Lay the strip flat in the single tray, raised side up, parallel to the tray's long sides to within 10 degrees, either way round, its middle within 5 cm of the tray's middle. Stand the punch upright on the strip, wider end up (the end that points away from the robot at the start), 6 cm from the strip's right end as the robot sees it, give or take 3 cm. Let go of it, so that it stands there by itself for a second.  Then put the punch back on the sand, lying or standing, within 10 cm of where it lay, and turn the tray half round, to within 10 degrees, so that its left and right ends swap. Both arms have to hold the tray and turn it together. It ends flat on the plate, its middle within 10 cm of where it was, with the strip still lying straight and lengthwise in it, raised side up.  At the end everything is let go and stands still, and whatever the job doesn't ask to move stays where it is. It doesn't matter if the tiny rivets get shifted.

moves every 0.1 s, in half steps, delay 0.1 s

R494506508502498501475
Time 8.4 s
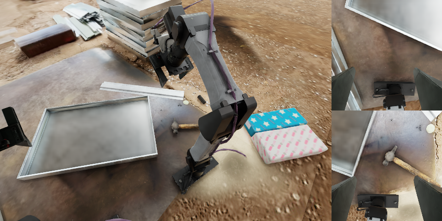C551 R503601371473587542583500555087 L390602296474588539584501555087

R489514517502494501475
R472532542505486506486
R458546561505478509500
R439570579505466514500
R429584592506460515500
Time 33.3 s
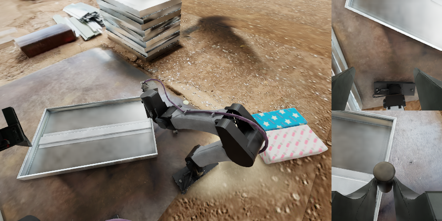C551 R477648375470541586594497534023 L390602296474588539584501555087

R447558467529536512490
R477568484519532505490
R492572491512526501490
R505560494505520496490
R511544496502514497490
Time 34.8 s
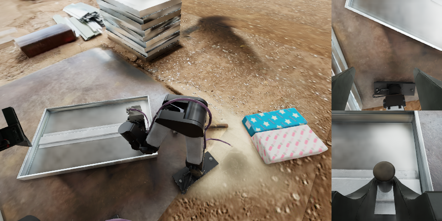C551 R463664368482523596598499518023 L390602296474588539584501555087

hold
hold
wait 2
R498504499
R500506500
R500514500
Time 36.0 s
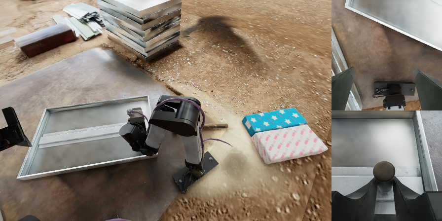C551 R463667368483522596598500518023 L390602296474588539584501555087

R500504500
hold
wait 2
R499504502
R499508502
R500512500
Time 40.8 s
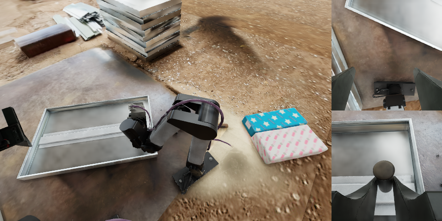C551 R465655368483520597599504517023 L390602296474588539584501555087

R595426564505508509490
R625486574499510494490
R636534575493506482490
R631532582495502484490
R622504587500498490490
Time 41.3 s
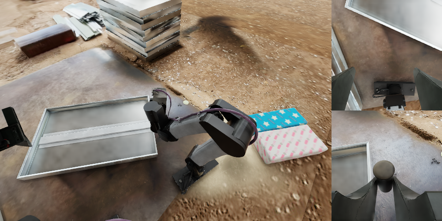C551 R492649383498520598600505501023 L390602296474588539584501555087

R614458601511496499490
R611432611519494502490
R616442608517492498490
R618452609515490494490
R615476597511488493490
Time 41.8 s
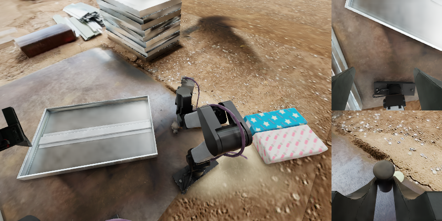C551 R526648402514519597599504485023 L390602296474588539584501555087

R613494586506488492490
R594526568502488494490
R578548556502488497490
R551558545502486497490
R536560538502486497490
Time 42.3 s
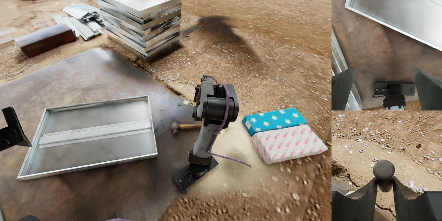C551 R552660413518523596598503481023 L390602296474588539584501555087

R519544535508486496490
R514532531508488496490
R509516527508490496490
R507508523506492495490
R505508514502494497490
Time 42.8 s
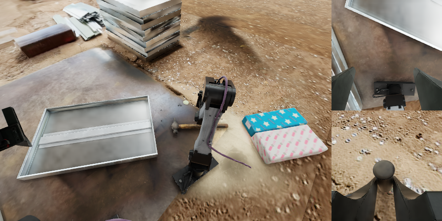C551 R556671415515523596599503484023 L390602296474588539584501555087

R504508511501494498490
R503508510
R503508510
R504508508
R504508508
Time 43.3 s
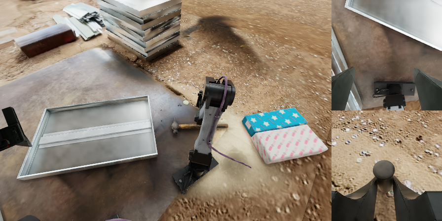C551 R556671416515521597599503484023 L390602296474588539584501555087

R501508506
R500508503
R500506500
R500506497
R500506497
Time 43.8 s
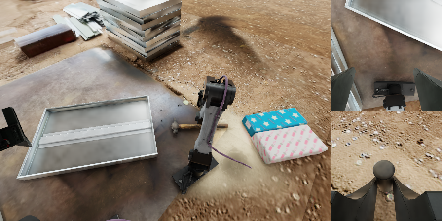C551 R556671417513520597599503486023 L390602296474588539584501555087

R500506497
R500506497497500500528 L500498500500500500463
R500504497497500500528 L500498500500500500463
R500500497500500500523 L500496500500500500479
R500480503507500498500 L500496500
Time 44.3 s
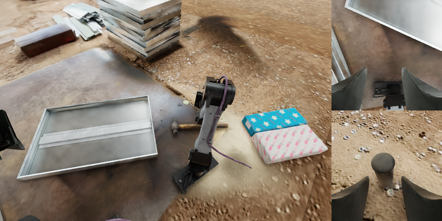C551 R556674417512524596599503486049 L390602296474588539584501555051

R502454507512500497500 L505488494505498504500
R503432512519500495500 L511478489508498509500
R503418510521500493500 L513484487511494511500
R502412507521500493500 L511492489511488511500
R499408494516500495500 L508516493508482506500
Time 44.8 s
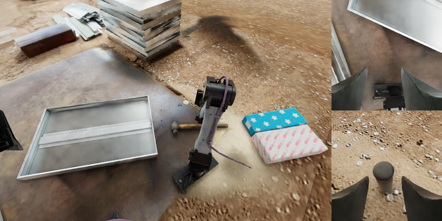C551 R556668418513519597599502487049 L391600295469585543583502555050

R496414482510500497500 L500534500504476501500
R481386475509494495500 L495554504501468498500
R468364475512488491500 L492562507501464498500
R431374487510472487500 L491574508500458500500
R400402501504458485500 L488582509498454499500
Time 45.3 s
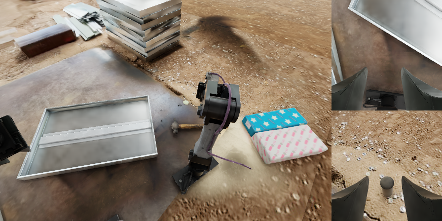C551 R555651414510517598599501489049 L390609297462583540575502566050

R363444513495444481500 L488586506497450500500
R344454518496434479500 L488588503499446502500
R331456516500428477500 L490580500501446506500
R329454512503426477500 L492572497504446508500
R327454510504426478500 L491566495506446512500
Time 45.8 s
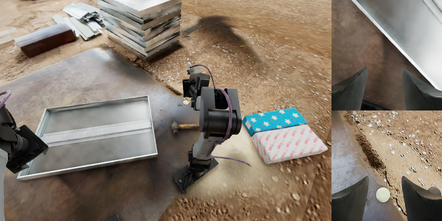C551 R527649414476531592596494528049 L389627300452583527554504584050

R329460509503426480500 L491566495506444512500
R328472506500426480500 L488566496506444512500
R327476505500426480500 L487568497506444512500
R328474503502424481500 L487572497504446511500
R328472503503424482500 L490574497504446511500
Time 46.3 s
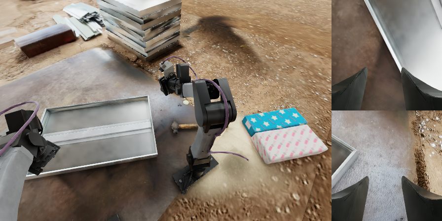C551 R493648415440545567570488571049 L388641302441580514527504596050

R328474500502424484500 L490566497506450512500
R326476499504424485500 L490562497506452512500
R323480497504424488500 L488554496506458512500
R323486497504424488500 L490550497503462512500
R330494494506430492500 L491544495503466512500
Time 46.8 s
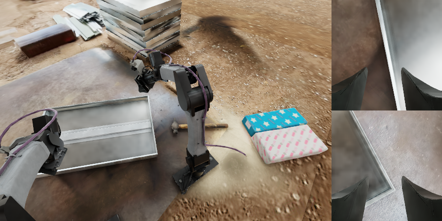C551 R460650414424560526527492596049 L388654303436577499501502600050

R338500496508438496500 L492540497503470510500
R367502493507450501500 L491532495503474510500
R388500494508460503500 L492528497501478508500
R419496493508470503500 L494520495501484508500
R434492494506476505500 L496516495499488507500
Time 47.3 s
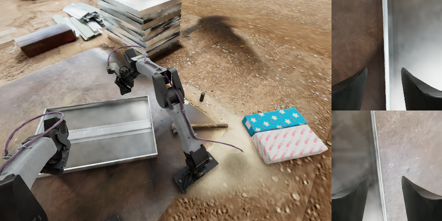C551 R433655413425566497492496600049 L387660303434575490486501599050

R459518481498482499500 L496510495501492506500
R478546470489486494500 L498510493499494504500
R485540471491490495500 L498510493496496505500
R483516482497492500500 L497508490496496505500
R483492487501494506500 L497510490495498504500
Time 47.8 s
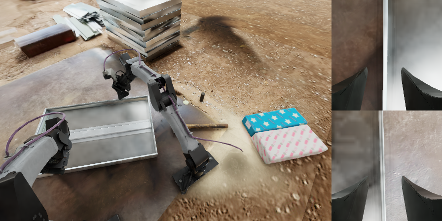C551 R430663410429569488485501599049 L387661303434574489483499598050

R483486487501494506500 L498508493
R483488487501494506500 L498504496
R483488487502494504500
R486488489500496503500
R491490493
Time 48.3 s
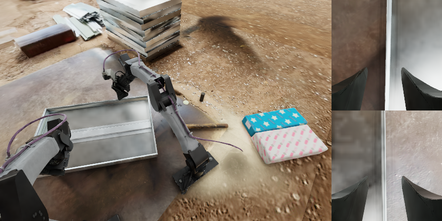C551 R428663409428568487483501599049 L386662302433573487482500598050

R496490499
R498490503
R499490504
R500494503
hold
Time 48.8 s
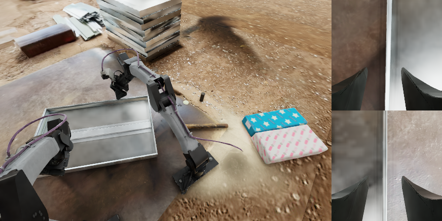C551 R427661409427567486482500598049 L386662302433573487482500598050

R503506500
R503506500
R502504501
R503506500
R502504501
R502506501
R500504500
R500504500
R500504500
R500504500
R500504500
R502504501
R502508501 L502508501
R500512500502500501500 L500518500
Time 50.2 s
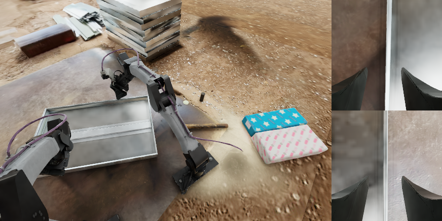C551 R427661409427567486482501598049 L386662302433573487482500598050

R500538500 L501538498
R506562492497500498500 L502552497
R506548492 L502556494
R505532494 L502550494
R502518497 L501534496
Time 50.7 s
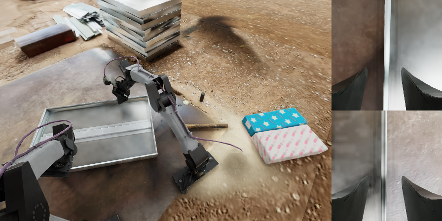C551 R427672409427567486482501598049 L386670303432573488482499598050

R505514494 L501522496
R502502497 L501512498
R504498495 L501506498
R502496497
R502496497
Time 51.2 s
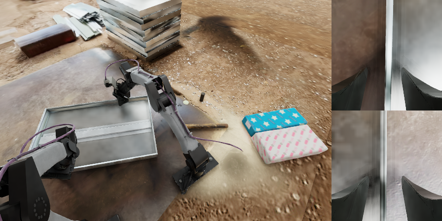C551 R427675409427567486482501598049 L386674302433573487482500598050

R504496495
R504496495
R502492497
R501488498
R501488498
R501490498
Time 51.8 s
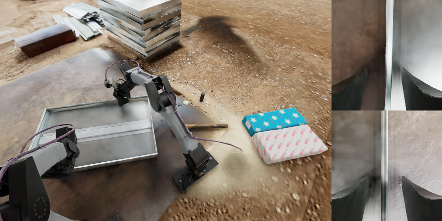C551 R427676409428567486482501598049 L386674302433573487482500598050

R502490501
R500488503
R499488504
R498488503
R498488503
R499490504
R499490504
R499490502
R499494502
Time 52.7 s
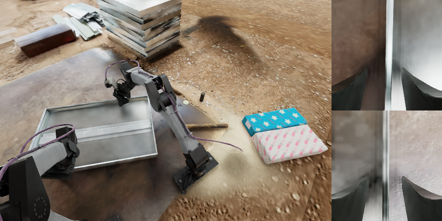C551 R428675408428567486482501598049 L386674302433573487482501598050

R499496502
hold
hold
hold
R499500502500500500460 L499500502502500501460
R499500502500500500460 L500500500500500500460
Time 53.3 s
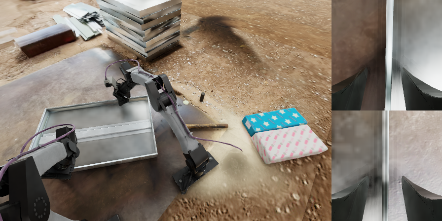C551 R428675408427567486482501598041 L386674302433573487482500598041

R499500502500500500468 L500500500500500500468
R499500502500500500490 L500500500500500500488
hold
hold
hold
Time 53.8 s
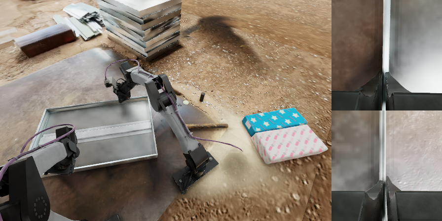C551 R428675409428568487482500598002 L386674302433573488482500598002

R497486500 L498486499
R497474500 L498474499
R496460502 L496462502
R494454501 L494450505
R501456496499508507499 L476448512504508505498
R507456491500512510499 L462446519504514508498
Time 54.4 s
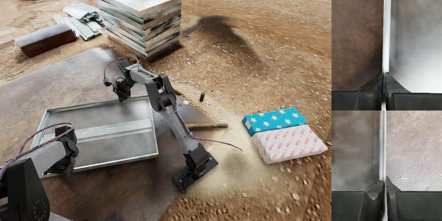C551 R429672408430570486482501598002 L388673302435574487482501598002

R527458478499524507499 L440452529502526507498
R543452470501534506499 L424454540504536508498
R562452459502544504499 L410456557504548508498
R572458447500550503499 L406458566504554508498
R577470436497554500499 L410462574499558507498
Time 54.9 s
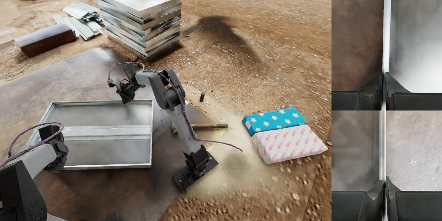C551 R437670403428569501501499600002 L377671306433574500500500600002

R577480430494556501499 L409464581498560509498
R569480427496556502499 L410458593501562511498
R562476424498558503499 L413452599503562512498
R554474418496558505499 L419446607506562515498
R551480415498558506499 L427448613508562516498
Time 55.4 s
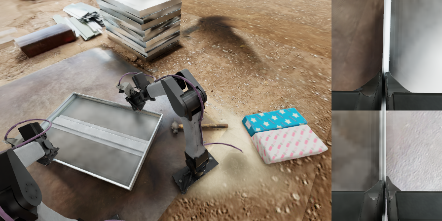C551 R454670389435572526536499593002 L363672320439576522535500594002

R546484412498558506499 L438448619508562516498
R541488408498560506499 L446446622508562516498
R535488406498560506499 L456446628511562516498
R532492406499560507499 L465446630512562514498
R527494407499560507499 L478446632513564513498
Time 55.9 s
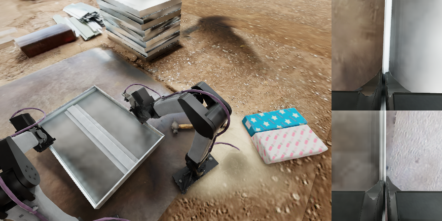C551 R464668370450573547567497574002 L355672338450575543565500576003

R527496407499560507499 L490444637515564514498
R523496409499562507499 L506444642516564512498
R520498412501564508499 L518444646517566513498
R513498414503564510499 L531442646519566512498
R504494420504564511498 L538442643520564510498
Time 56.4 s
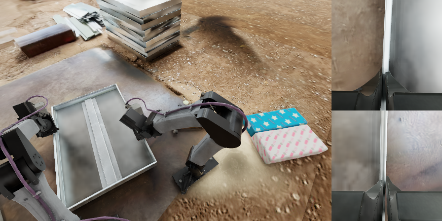C551 R469668349472575559588496547002 L356673359470575558588499547003

R492488425507564513498 L545440641520562510498
R481492430509566515498 L546438637523560510498
R472496438511562516498 L546436624524556511498
R468498447511558519498 L546436614524552511498
R468506463511548519498 L538442595524542511498
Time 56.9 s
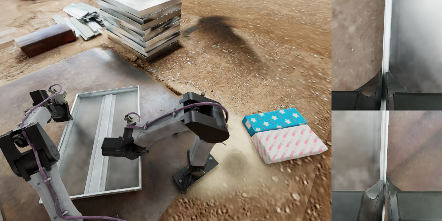C551 R469668330498577564599493512002 L368674380495575566599496512003

R470510474511538519498 L533448584524536511498
R474516485511528516499 L523458566523528510498
R476520492510520513499 L515468552519522508498
R480518500511514511499 L507476541518514506498
R486518505511508509499 L501482534516510505498
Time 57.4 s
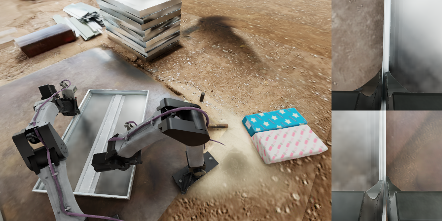C551 R467671323507576564600497493002 L374674390506572569600498494002

R490516510511506506499 L499486530515508504498
R494516511511504506499 L497490523512506501498
R497512510510502503499 L497490520510504503498
R499508512510502503499 L495490519509502502498
R499508512512502501499 L497490518509502502498
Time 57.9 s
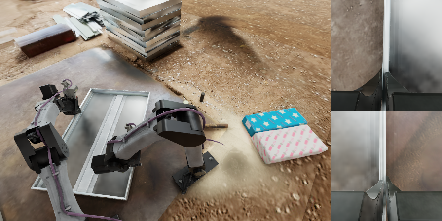C551 R466673323508576564599498490002 L375674391507570571600499491002

R499508512512502501499 L497490518509502502498
R499508512512502501499 L497490518509502502498
R503504512510500500499 L497490518508502499498
R505500514510500500499 L497490513507502501498
R506500512508500499499 L497490513506500499498
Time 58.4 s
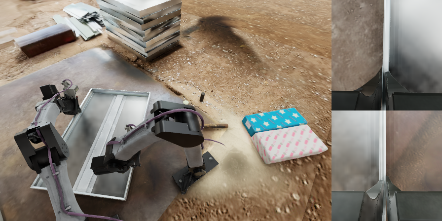C551 R465674323507576565599500489002 L375674392507569572599500490002

R507500511508500499499 L498492509
R505500509507500498499 L497492508
R507500508 L496492505
R504500505 L495492504
R503500502 L496492502
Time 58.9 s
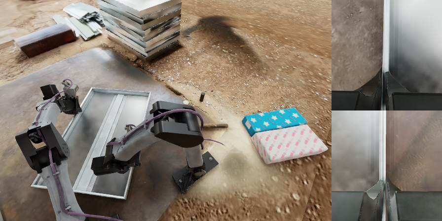C551 R465674324507574567599500489002 L375674393508568573599500489002

L499492502
L499492502
L499492502
L499492502
R502500501500500500540 L499490502502500501540
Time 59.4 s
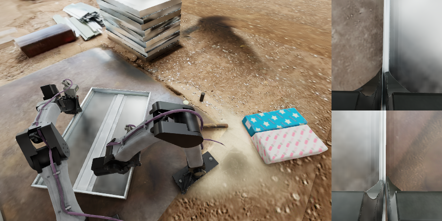C551 R465674324507573568599500489002 L375674394508568573599500489002

R502498501499500502540 L499490502502500501540
R504500495496498499535 L501494496500500500534
R506502489491498495510 L503500492497502500510
R495496486489498501506 L501440496506502505505
R487488485488498509500 L500380497513500510500
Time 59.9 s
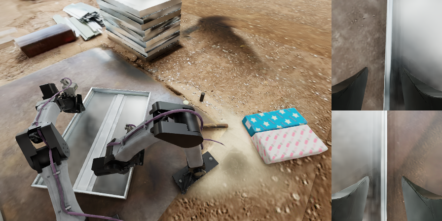C551 R465673326506570571599502489049 L375672395507566575600500491049

R469458484487498517500 L502354491514498508500
R452428483486496527500 L501334486514494508500
R475426490487492517500 L504346465512484507500
R508436496489490501500 L507372442506476505500
R516436515491480493500 L512422410500466500500
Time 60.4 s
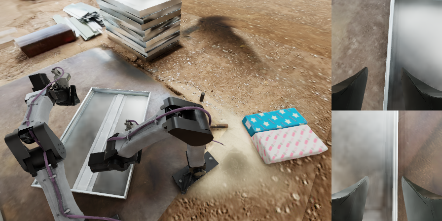C551 R462665325499571570599512489049 L375651393502561579600503496049

R503428532492472494500 L512466393497460498500
R493442561495460491500 L515504367491450493500
R487462576498450486500 L515520350490442490500
R497504586498440470500 L516518335492434491500
R508538590496434456500 L517512325493430492500
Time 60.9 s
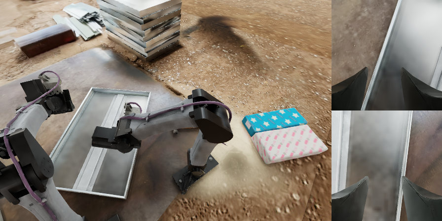C551 R459653339486568572598518502049 L378646371482561577597500524049

R483508606499424466500 L515510321495426494500
R452466620502416481500 L513514320495426494500
R450464633503404482500 L513518320495424494500
R449472638506394479500 L514522319495424494500
R447486644506386479500 L514524316495424494500
